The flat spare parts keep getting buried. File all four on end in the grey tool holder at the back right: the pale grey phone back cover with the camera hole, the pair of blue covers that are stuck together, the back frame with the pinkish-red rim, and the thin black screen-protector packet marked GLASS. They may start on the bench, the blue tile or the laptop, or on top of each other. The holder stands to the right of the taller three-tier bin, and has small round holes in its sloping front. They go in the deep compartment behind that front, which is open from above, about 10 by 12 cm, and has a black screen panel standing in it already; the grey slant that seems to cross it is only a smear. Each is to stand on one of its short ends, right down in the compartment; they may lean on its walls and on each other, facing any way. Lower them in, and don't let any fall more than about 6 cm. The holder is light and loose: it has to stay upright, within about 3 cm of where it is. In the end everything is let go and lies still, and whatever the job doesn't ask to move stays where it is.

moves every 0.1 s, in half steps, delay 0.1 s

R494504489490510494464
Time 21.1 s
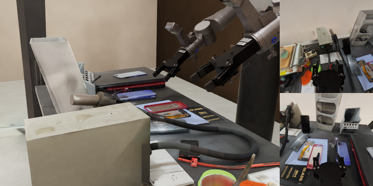C517 R520570523430558458449501586070e624484579 L536544406420557481479502598071e666492437

R487506478480522486464
R485506473474526483475
R483504472474526483493
R482508474476524484500e491518475
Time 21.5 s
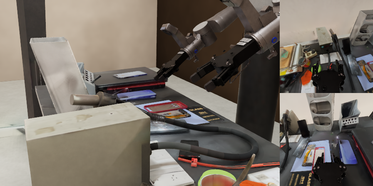C517 R519571519430559459461516591035e625486574 L536544406420557481479502598071e666492437

R480506473475524486500e486518482
R484508470474524483500
R484506470474524483500
R483506472476526484500e486516480
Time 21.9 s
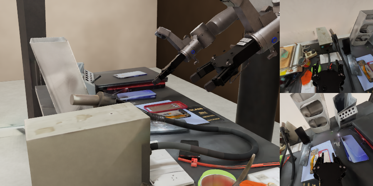C517 R516573513430560461483539590034e623490568 L536544406420557481479502598071e666492437

R482508474476526484500e480516490
R485506468476522484500
R483506472476524484500
R483506472474526483500e482516480
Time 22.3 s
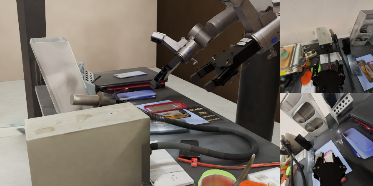C517 R513575509431562463502553585034e621493564 L536544406420557481479502598071e666492437

R482506474474526483500e478516491
R484504470476522484500
R484506470476522484500
R483506472474524483500e479514481
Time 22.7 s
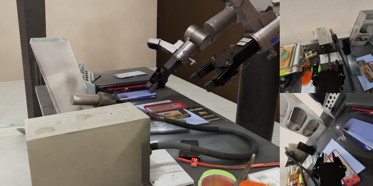C517 R510576502432564464527568569034e618496559 L536544406420557481479502598071e666492437

R482508474474526483500e476514491
R488504482488512493500
R489502483490512494500
R492504482485516490500e480508501
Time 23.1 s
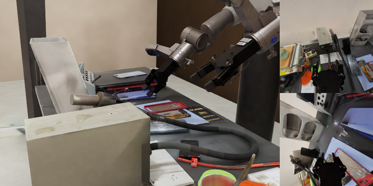C517 R507578498433565464541573555034e615498556 L536544406420557481479502598071e666492437

R490504481485516490500e474510511
R493502491493506495500
R493500491493504495500
R495504491491508494500e482506514
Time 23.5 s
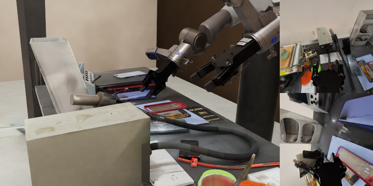C517 R506578495434566464551575543034e611499556 L536544406420557481479502598071e666492437

R493502491491510494500e476508518
R495504490493506495500
R492502488491508494500
R495502491493506495500e480506514
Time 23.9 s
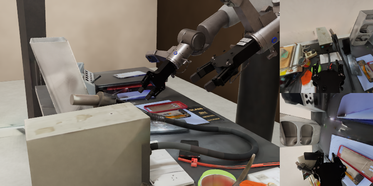C517 R505579493434566464557575535034e608500558 L536544406420557481479502598071e666492437

R495500496e482504519
hold
hold
hold
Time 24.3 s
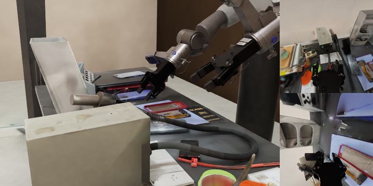C517 R504579492435567464559575532034e606501559 L536544406420557481479502598071e666492437

hold
R494520498
R489538496
R486546492
R484544492e455512500
R491530494e463508511
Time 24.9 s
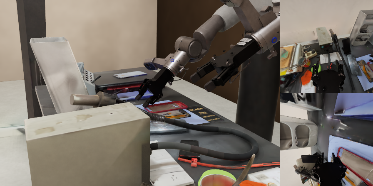C517 R503587492435567464559575532034e602502557 L536544406420557481479502598071e666492437

R499518502
R512506507
R523502513
R544500524
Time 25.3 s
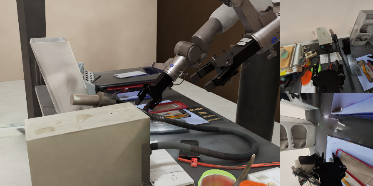C517 R503590492435567464558575532034e598503559 L536544406420557481479502598071e666492437

R562502533e534482545
R546504525e518486537
R547504523
R556500528
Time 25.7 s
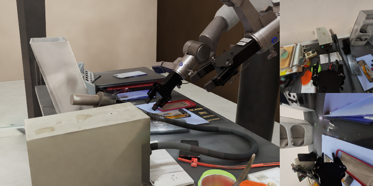C517 R511590497435567464558575532034e603501565 L536544406420557481479502598071e666492437

R546504525
R548504525
R557500531
R546504526
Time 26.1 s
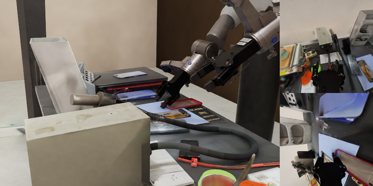C517 R521589502434566464558575532033e609497570 L536544406420557481479502598071e666492437

R531502519
R528500517
R526466517
R516434513499500502500
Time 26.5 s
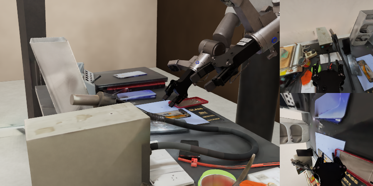C517 R528589505435567464558574532033e614493573 L536544406420557481479502598071e666492437

R531450521495498507500
R555486536494500509500
R567508543498500506500
R567512543498500506508
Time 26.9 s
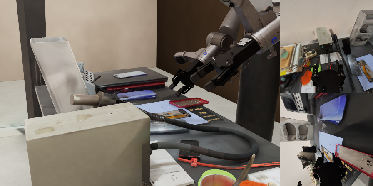C517 R535581509431562461554579530033e620487579 L536544406420557481479502598071e666492437

R566510545498498506508
R569514544499498504505
R567512543498500506500
R567512543495500507500
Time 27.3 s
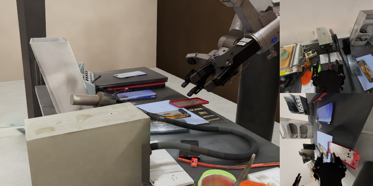C517 R545582516429557459550582529041e625481582 L536544406420557481479502598071e666492437

R567512543496500505500
R566516541498500506500
R565516538497500507500
R559518536496500505500
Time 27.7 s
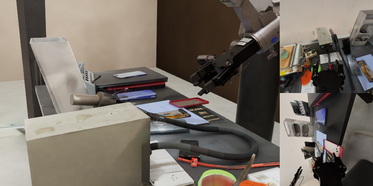C517 R559584525425550456543587526041e628478583 L536544406420557481479502598071e666492437

R539512526
R520522514499500502500e502512479
R509530506496500505500e495526470
R504532506496502505500
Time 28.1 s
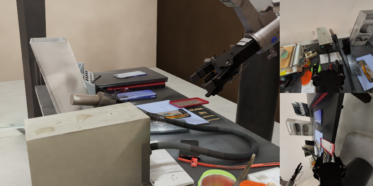C517 R566586529425548455541588525041e629478581 L536544406420557481479502598071e666492437

R501526503
R501522503499500504500
R502516501
R502514501
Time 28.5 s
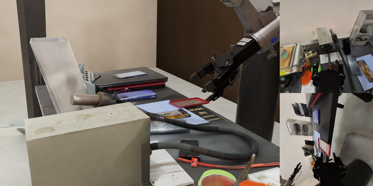C517 R567592530423544454538590523041e626484577 L536544406420557481479502598071e666492437

R500512500497502501500
R500510500497502503500
R500512500
R500510500
